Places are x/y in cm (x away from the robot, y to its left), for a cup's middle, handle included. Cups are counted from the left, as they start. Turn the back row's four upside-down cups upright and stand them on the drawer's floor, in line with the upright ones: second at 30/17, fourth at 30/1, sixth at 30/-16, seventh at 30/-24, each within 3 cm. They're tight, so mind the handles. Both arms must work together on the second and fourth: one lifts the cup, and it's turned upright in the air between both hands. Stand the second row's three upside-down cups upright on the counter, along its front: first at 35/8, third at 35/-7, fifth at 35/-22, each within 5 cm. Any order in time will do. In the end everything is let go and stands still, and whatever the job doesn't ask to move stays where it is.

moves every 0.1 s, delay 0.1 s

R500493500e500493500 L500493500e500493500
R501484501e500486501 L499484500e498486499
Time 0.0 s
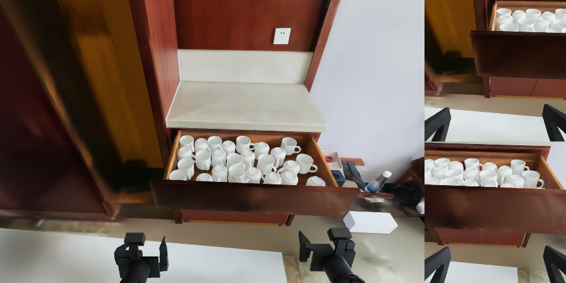C540 R577652330501533594600499499089e570645170 L453656327500537593600499500089e458644168 E500540

R501477501e500480501 L498478499e498480499
R500475501e500478501 L499476499e498477499
R500475501e500477501 L499476499e498477499
R501475500e500477500 L498476499e498477499
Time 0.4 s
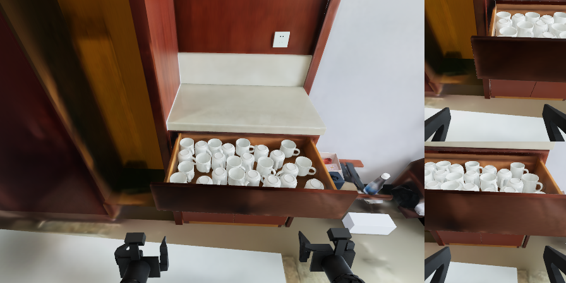C540 R576652326501533594600499500089e570645167 L453656323500537593600499501089e458644164 E500540

R501475500e500477500 L499476499e499477499
R500476500e500477500 L499476499e499477499
R499475501e500477501 L498476499e498476499
R500475501e500477501 L499476499e498476499
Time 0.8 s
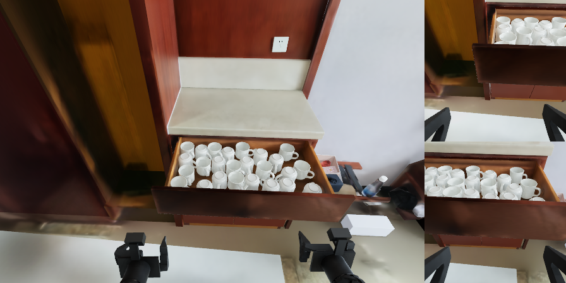C540 R576651326501533594600499499089e569643166 L453655323500537593600499500089e457642164 E500540

R500475501e500477501 L498475499e498476499
R500476500e500477500 L499475499e498477499
R500477500e500477500 L499476499e498477499
R500479500e500480500 L499479499e498480499
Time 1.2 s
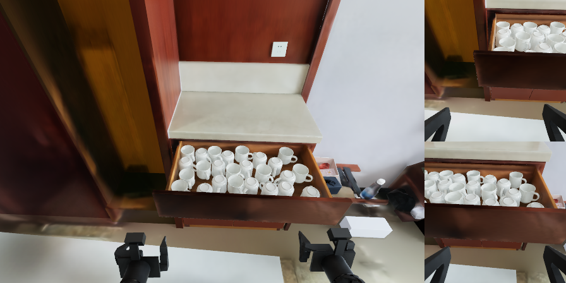C540 R582650331500533594600499500089e576643171 L459654327499537593600499501089e465642168 E500540

R500486500e500487500 L498486499e499486499
R500492500e500493500 L498493499e499493499
R500497501e500497501 L499496499e498497499
R501498501e500499501 L499497499e498498499
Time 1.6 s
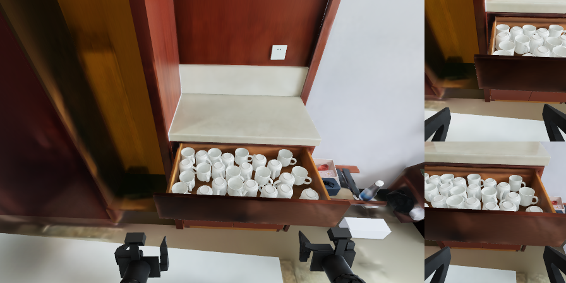C540 R575653324501533594600499500089e568647164 L452658321500537593600499500089e457646162 E500540

R501498500e499499500 L498497499e498498499
L498498499
L499498499
L500497500
L500498500
hold
B505499499
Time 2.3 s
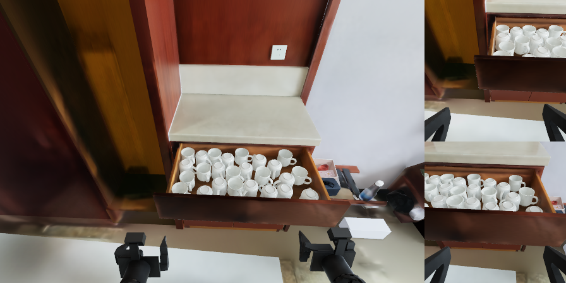C540 R575653324501533594600499500089e568647164 L452658321500537593600499500089e457646162 E500540

B510498498
B514498499
B518497499
B519497499
B520497498
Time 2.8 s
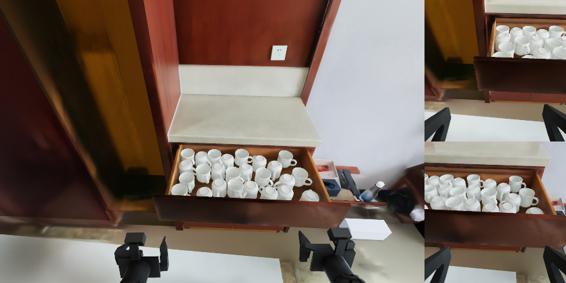C540 R579650327501533594600499499089e571644168 L456655325500537593600499500089e460643166 E500540

B520497498
B520497498
B520497499
B520496499
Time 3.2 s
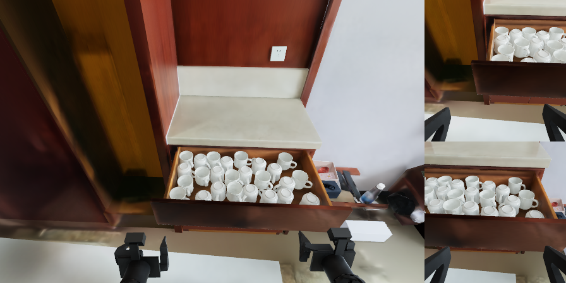C540 R578654327501533594600499499089e571647168 L455658324500537593600499500089e460646165 E500540

B520496499
B520496499
B520497499
B520497499
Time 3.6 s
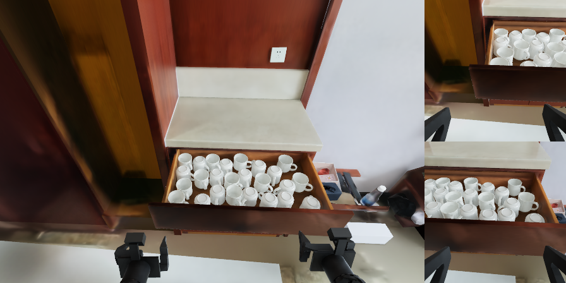C540 R578655323501533594600499499089e571648164 L455659320500537593600499500089e459647161 E500540

B519497498
B519497498
B519496499
B520496499
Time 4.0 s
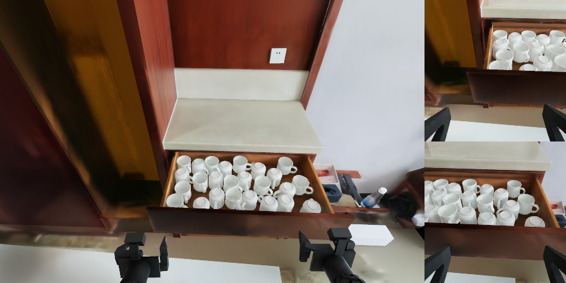C539 R581653327500533594600499500089e576646168 L458657323499537593600499501089e465645164 E500540

B520496499
B520497498
B520497498
B520497498
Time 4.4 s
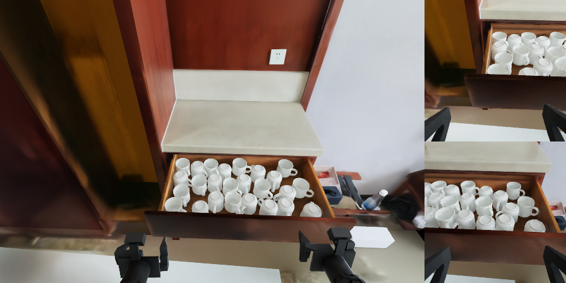C540 R577652327500533594600499500089e572645168 L454656323499537593600499501089e461644164 E500540

B520497499
B520497499
B520496499
B520496499
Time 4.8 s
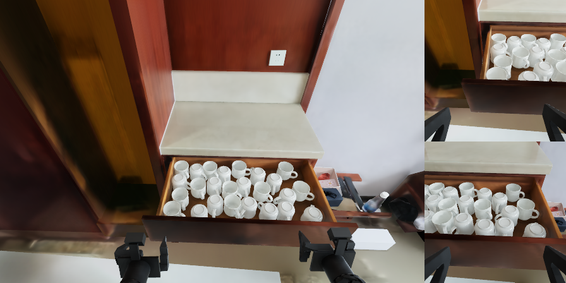C540 R577650328501533594600499499089e570643168 L454654325500537593600499500089e458642166 E500540

B519496498
B519497498
B519497499
B520497499
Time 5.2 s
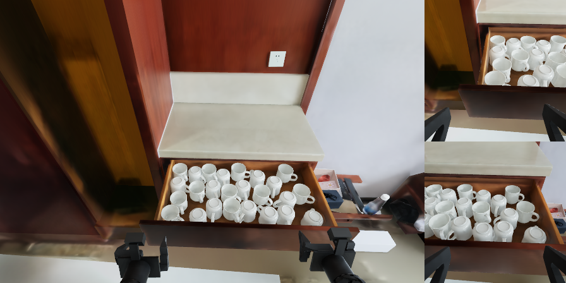C540 R578656329501533594600499499089e571649170 L455660326500537593600499500089e459648167 E500540

B520497499
B520496498
B520496498
B520496499
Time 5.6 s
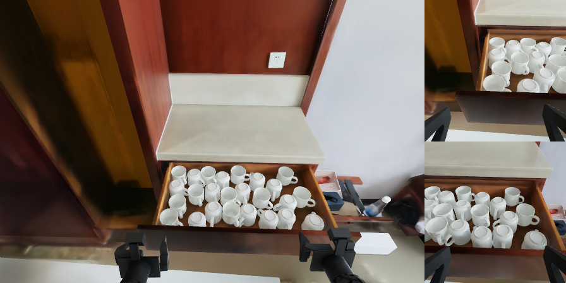C540 R574649329500533594600499500089e568642169 L451653325500537593600499501089e456641166 E500540

B520497499
B520497499
B520497498
B520497498
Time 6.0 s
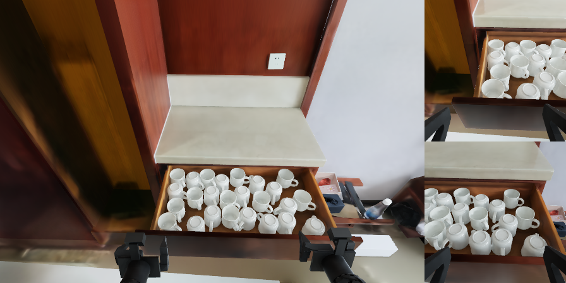C540 R577654327501533594600499499089e570647168 L454659324500537593600499500089e459646165 E500540

B520497499
B520497499
B519496499
L500498500 B519496498
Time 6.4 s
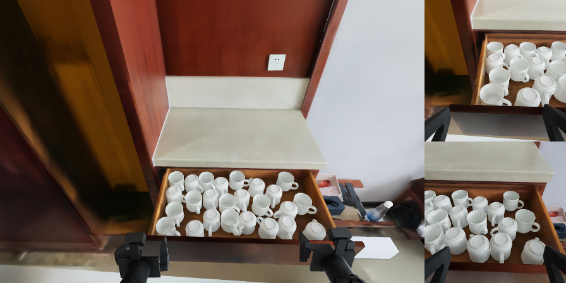C541 R577657328500533594600499500089e572650168 L454662324499537593600499501089e460649165 E500540

B519496498
B520497499
B520497499
B520497499
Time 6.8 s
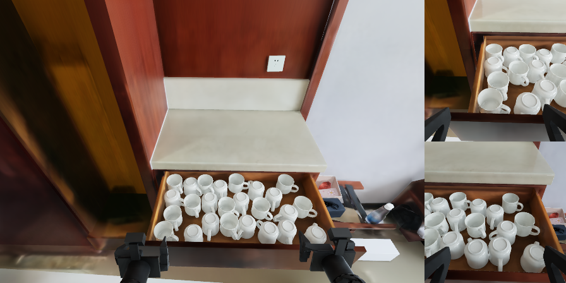C540 R578652326500533594600499500089e572646167 L455657322499537593600499501089e461645163 E500540

B520497498
B520497498
B520497498
B520496499
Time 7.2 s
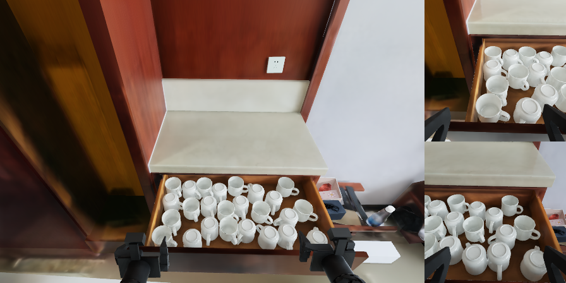C541 R580654326500533594600499500089e574647167 L457658323500537593600499501089e463646164 E500540

B520496499
B520496499
B520497499
B519497498
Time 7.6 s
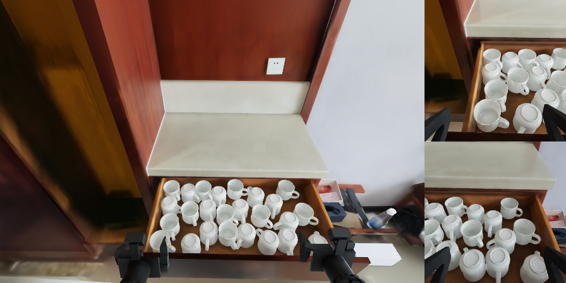C541 R579652328501533594600499499089e571645169 L456657326500537593600499500089e460644167 E500540

B519497498
B519497498
B520496499
B520496499
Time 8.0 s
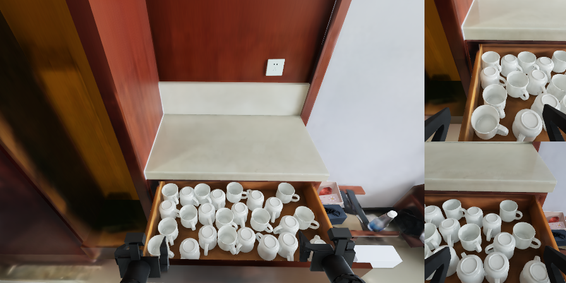C540 R579652328501533594600499499089e572645168 L456657325500537593600499500089e461644166 E500540

B520496499
B520497499
B520497499
B520497498
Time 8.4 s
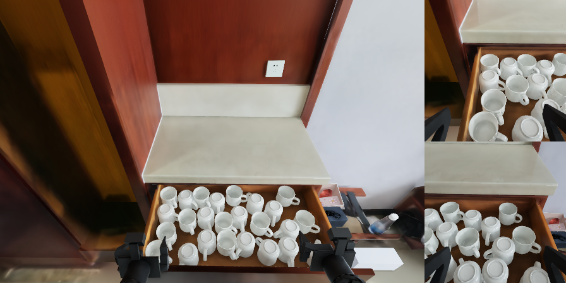C541 R579654325501533594600499499089e571647166 L456658323501537593600499500089e460646164 E500540

B520497498
B520497499
B520497499
B520496499
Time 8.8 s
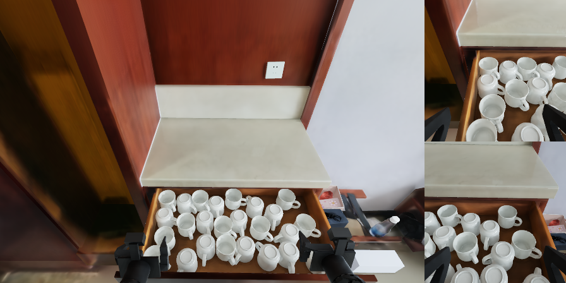C540 R575651329501533594600499499089e568644169 L452655326500537593600499500089e456643167 E500540

B519496498
B519496498
B519497499
B520497499
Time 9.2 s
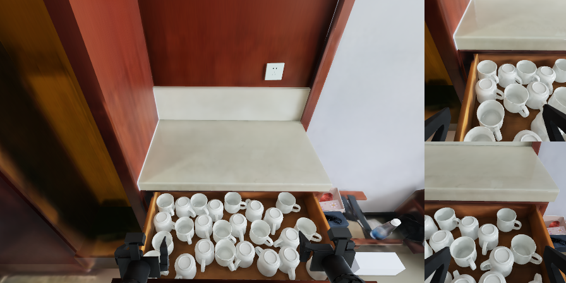C540 R578653328500533594600499501089e574646169 L455658324499537593600499502089e462645165 E500540

B520497499
B520497498
B520497498
B520496499
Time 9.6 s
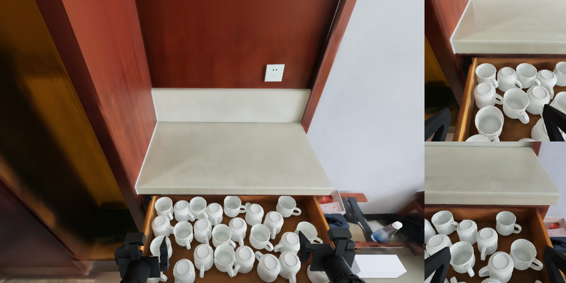C541 R576653325501533594600499499089e569646166 L453657323500537593600499500089e458645164 E500540

B520496499
B520496499
B520497499
B520497498
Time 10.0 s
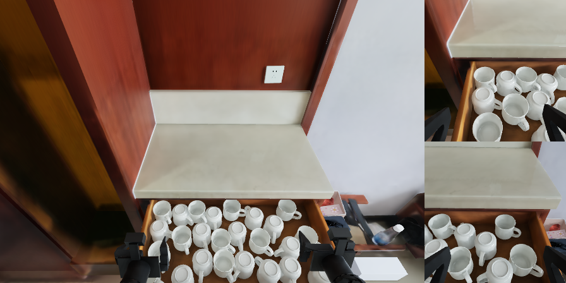C541 R578651324500533594600499500089e572644164 L455655320499537593600499501089e461643161 E500540

B520497498
B520497498
B520497499
B520497499
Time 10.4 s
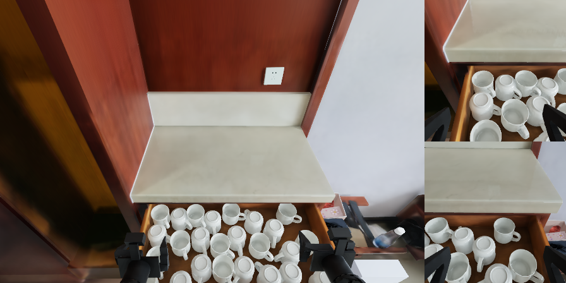C540 R577653325501533594600499500089e571646166 L454657322500537593600499500089e460645163 E500540

B520496499
B519496498
B519496498
B519497499
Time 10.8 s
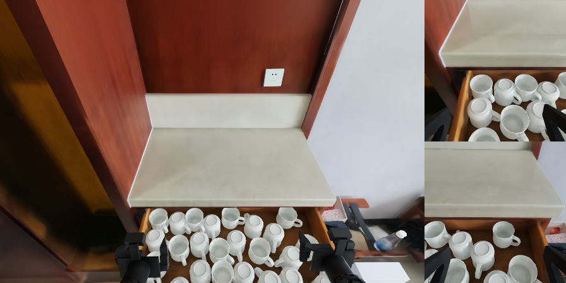C540 R574656324501533594600499499089e567649164 L451660321500537593600499500089e456648162 E500540

B520497499
B520497499
B520497498
B520497498
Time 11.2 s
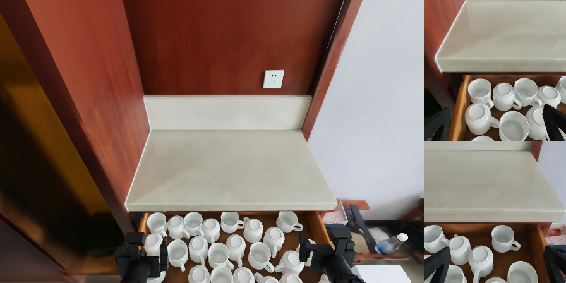C540 R578655324501533594600499499089e571648164 L455659321500537593600499500089e460647162 E500540

B515497499
B510498500
B505498500
hold
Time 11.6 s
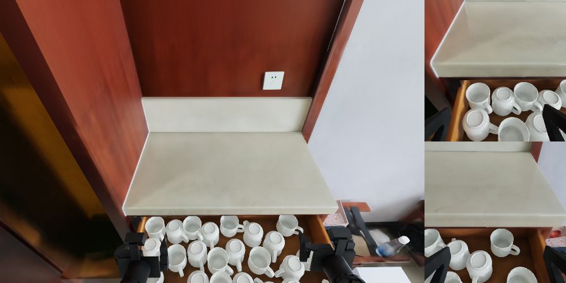C540 R577653325501533594600499499089e569646165 L454657322500537593600499500089e458645163 E500540

hold
hold
E471630
E471630
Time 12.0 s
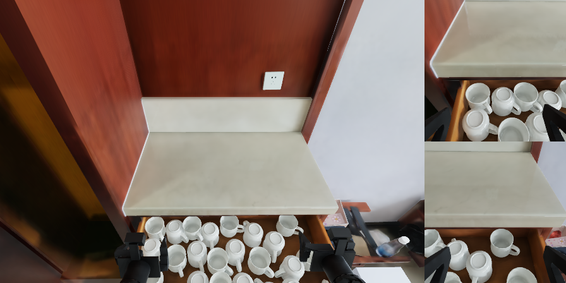C540 R576651327501533594600499499089e569644167 L453656324500537593600499500089e458643165 E499543

E483590
E499523
hold
hold
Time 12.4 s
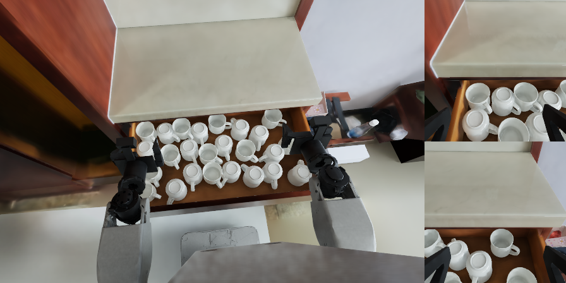C566 R567645332491533594600499510089e577638172 L445650316491537592599499510089e465637159 E494566

L501501502497504504500
L501504504495508507500
L500506507491514513500
L498507509488518518500
L497510510485523522500e411494526
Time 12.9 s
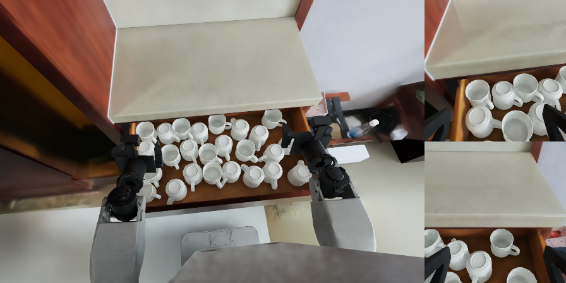C566 R567645332491533594600499510089e577638172 L446652317497544590600509498089e455638161 E494566

L496511511483526525500e397486535
L493514511480529529494e384477547
L491516512477533533494e373466560
L487518512474537537495e363454575
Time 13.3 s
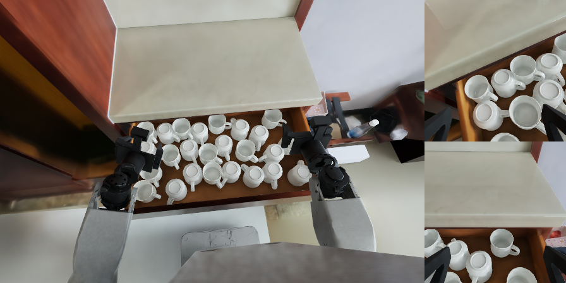C566 R567645332491533594600499510089e577638172 L447655319507556582594525475085e433636167 E494566

L482519513472540541500e357440590
L476521513469543546500e355427605
L470523513467546550500e359416618
L461525513465548554500e367408628
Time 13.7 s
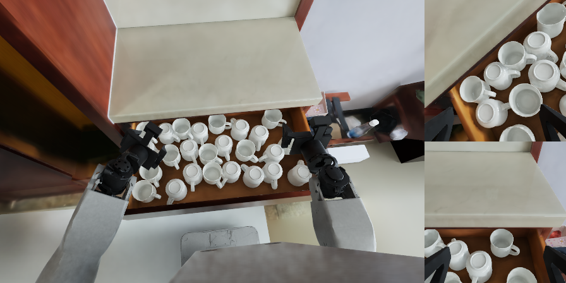C566 R567645332491533594600499510089e577638172 L452658322515568572579536450083e413632179 E494566

L451526513464550558500e380404634
L441528514462552562500e396405637
L433532513460554566500e412408638
L423537514458557571500e428414638
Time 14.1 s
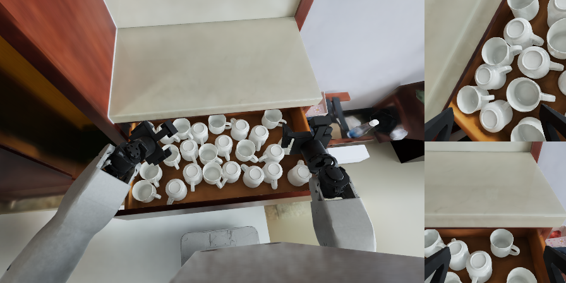C566 R567645332491533594600499510089e577638172 L457661325519577561558541430083e399626194 E494566

L414542516456560576500e443420638
Re500498500 L404556518454563581500e459430636
Re500496500 L395568521453566585500e474437634
L389577521456562582500e484447621
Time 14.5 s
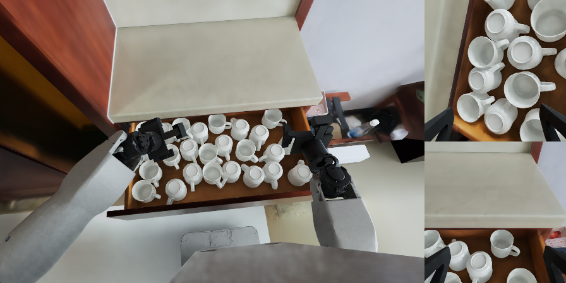C566 R567644332491533594600499510089e577638172 L460665326517586548532541415083e391619210 E494566

R499497501 L385587522459557578500e493458609
R500498501 L385587519462551573500e499466595
L388584518466544567500e504473582
L393573517471537560500e506478570
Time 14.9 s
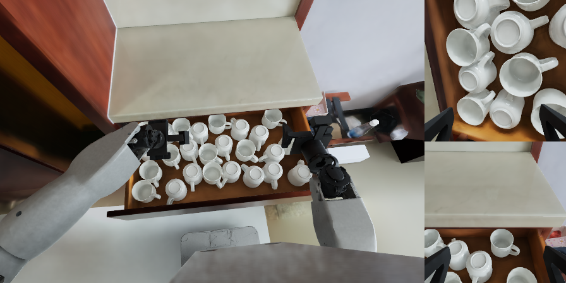C566 R567644332491533594600499510089e577638172 L457676328507594534502534406083e388615223 E494566

L403560516476530551500e508483557
L419542516482522541500e507486544
L441523515488514529500e506489532
L466507513494507516500e505493519
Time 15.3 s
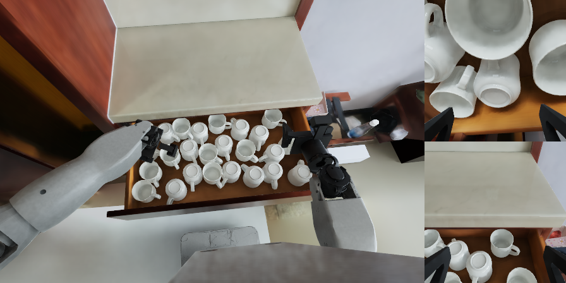C566 R567644332491533594600499510089e577639173 L436693329475595517468508405083e388611234 E494566

L489497510500501504500
L501497505
L502502500
L501503498
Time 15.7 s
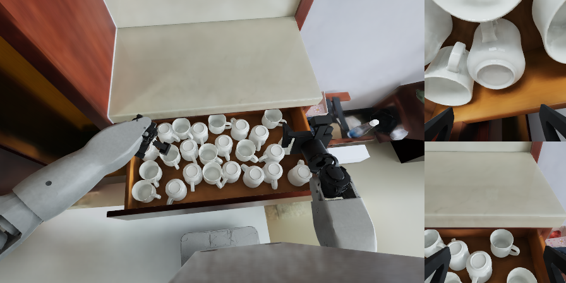C566 R567644332491533594600499510089e577639173 L430693332466593516465504406083e389610239 E494566

L501502499
L501502499
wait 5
L502506499498504499500
L504512498496507498500
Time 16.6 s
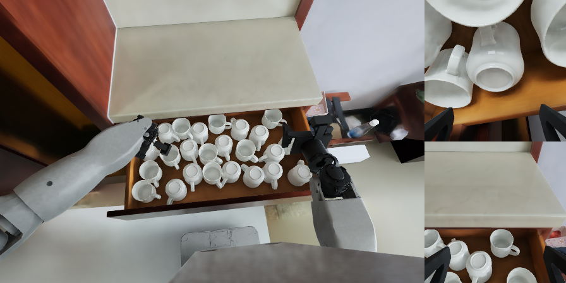C566 R567644332491533594600499510089e577639173 L430693332467593516464503407083e389610239 E494566

L501519499496506499500
L498521501
Re508500500 L497520502
Re509500500 L498519501
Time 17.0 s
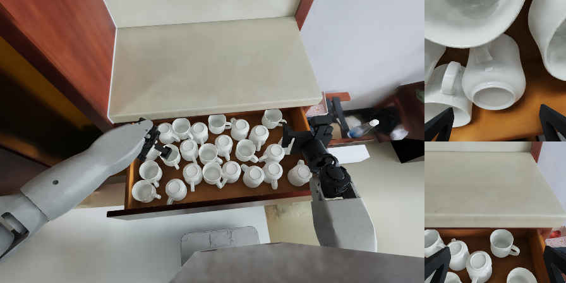C566 R567644332491533594600499509089e577639173 L431700332469594514459500409083e391612239 E494566

L498516501
L497514501
L497511502
L497510502
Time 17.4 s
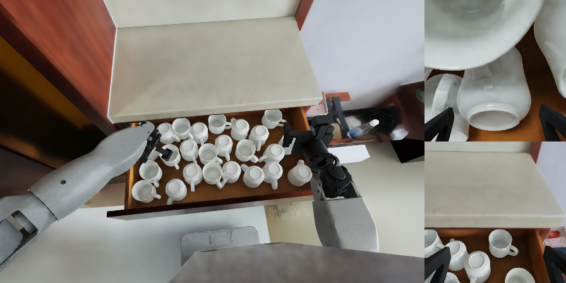C566 R568644332492533594600498510089e579639173 L430706332470594514459500409083e393614240 E494566

L497510501
L498509501
L499505503500501500493
L500501506500501500493
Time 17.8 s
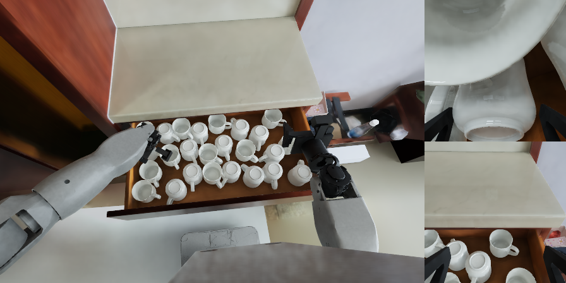C566 R568644332491533594600499509089e579639173 L429709333470594514459500409081e394615240 E494566

L500499505501500500460
L499498504500500501460
L499499502500500501460
L499498503501500500460
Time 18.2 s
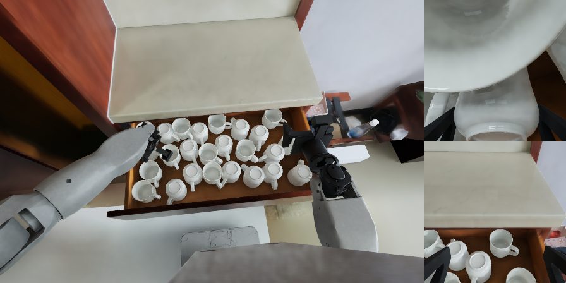C566 R568644332492533594600499509089e579639173 L430710333470594514458500409076e395615240 E494566

L499498503
L498494503501503501490
L498490503501506501490
Re506500500 L499487503501510501490
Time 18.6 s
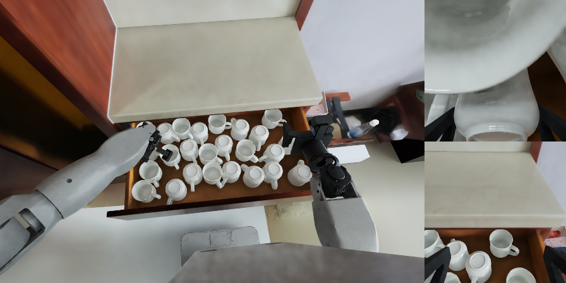C566 R568644332491533594600499509089e579639173 L430710333470594514457500410076e395615240 E494566

Re506500500 L497486503501511502490
L497486503501512502490
L498487502501512502490
L499486501501513501490
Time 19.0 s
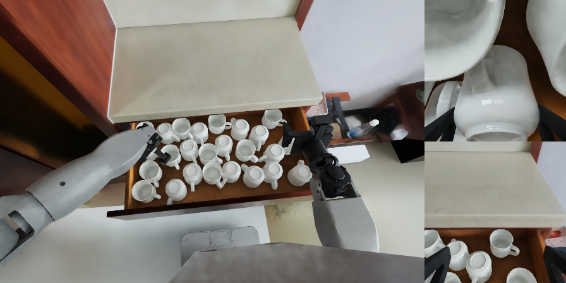C566 R567644332491533594600499509089e580638173 L431706332471594519442498418076e391612239 E494566

L499484501501513501490
L499482501501512500490
L499481501502511500490
L499479501502509500490
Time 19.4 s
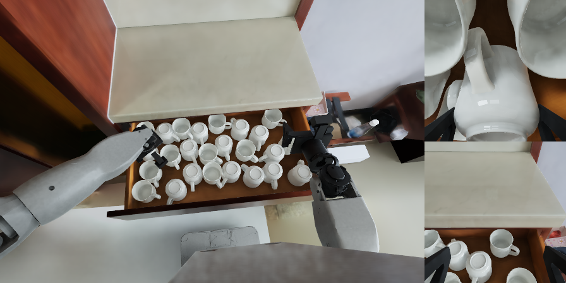C566 R567644332491533594600499509089e580638173 L432701331475594523429498429076e387608238 E494566

L499477501502506500490
L498476500503501499490
L498476499504497498490
L496474498504491498490
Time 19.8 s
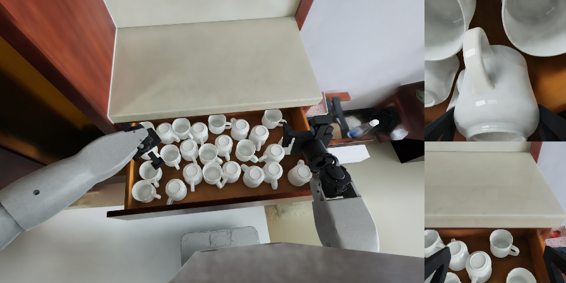C566 R568644332491533594600499509089e580638173 L433694331478594527425501434076e383604236 E494566

L496474496505486498490
L498474496505483498490e497501490
L499476496505482498490e498503491
R488502496501494503493 L506477493502483490490
